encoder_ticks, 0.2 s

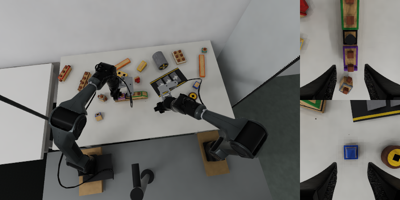R joints 40 87 -48 -4 44 25, 240 -101 68, 20 7 -98, 28 -96 -1, 53. L joints -29 108 -83 -2 66 64, 338 148 98, 0 0 -100, -100 -2 0, 49. Camera -46 -5 908, 37 -2 -93, -9 -100 -2
2505,3035,1499,1998,2546,2337,53,1723,3276,1101,2030,2803,2771,49

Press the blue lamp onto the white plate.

2510,3039,1496,1973,2521,2342,52,1723,3276,1101,2030,2803,2771,49
